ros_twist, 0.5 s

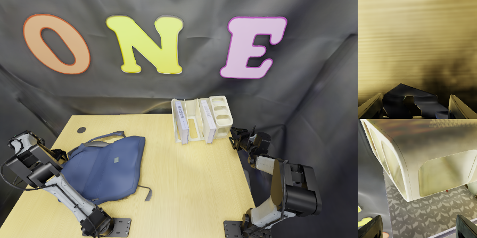R 435 -305 139, 86 43 -27, -30 0 -95, 66. L 266 645 36, -2 -18 -98, 100 -3 -1, 60. Camera -79 -8 816, 67 1 -74, 2 -100 0

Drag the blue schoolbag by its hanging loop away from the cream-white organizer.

right_twist: {linear: {x: 0.000, y: 0.000, z: 0.000}, angular: {x: 0.00, y: 0.00, z: 0.00}}
right_gripper: {position: 0.066}
left_twist: {linear: {x: -0.009, y: 0.030, z: -0.002}, angular: {x: 0.00, y: 0.00, z: 0.05}}
left_gripper: {position: 0.020}
